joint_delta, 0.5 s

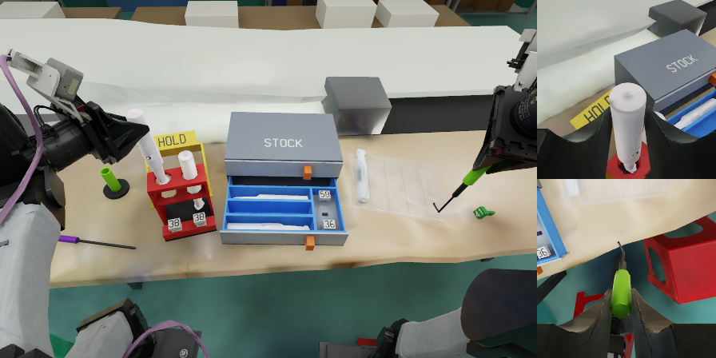R joints -24 85 111 -87 -6 -10, 255 -333 313, 47 -10 -87, -22 -98 0, 17. L joints 34 53 42 8 63 1, 303 251 300, 87 -49 -2, -49 -87 4, 30. Camera -69 -6 628, 64 3 -77, 7 -100 2

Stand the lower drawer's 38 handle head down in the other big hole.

R500500500500500500483 L497496454551511507470
